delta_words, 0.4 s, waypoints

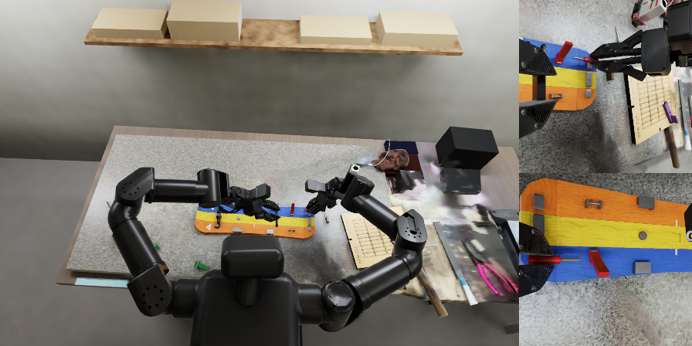R 224 1281 608, -40 92 3, 7 0 100, 10. L 69 1177 540, 70 71 4, 0 5 -100, 29. Camera 1344, 0 85 53, 100 0 0

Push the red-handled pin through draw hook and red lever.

R right 0 tipaway 0 close 10 L right 36 down 48 away 4 tipaway 1 cw 2 close 29
